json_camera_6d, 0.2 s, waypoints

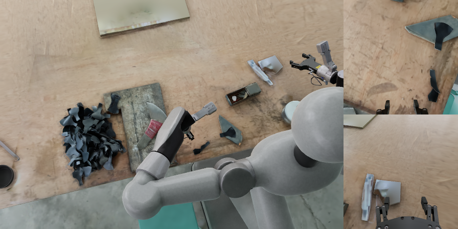R 620 -269 1390, -42 -52 74, 87 -47 16, 69. L 73 82 1345, 13 20 97, 58 78 -24, 54. Camera 1379, 0 -29 -96
{"right": {"position": [0.620, -0.269, 1.390], "rotation": [-0.270, -0.710, -0.650, 0.865, -0.475, 0.160], "gripper": 0.069}, "left": {"position": [0.073, 0.082, 1.345], "rotation": [0.805, -0.593, 0.009, 0.578, 0.781, -0.238], "gripper": 0.054}}

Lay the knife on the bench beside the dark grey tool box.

{"right": {"position": [0.620, -0.269, 1.390], "rotation": [-0.270, -0.710, -0.650, 0.865, -0.475, 0.160], "gripper": 0.069}, "left": {"position": [0.015, 0.077, 1.342], "rotation": [0.706, -0.708, 0.000, 0.692, 0.691, -0.211], "gripper": 0.060}}
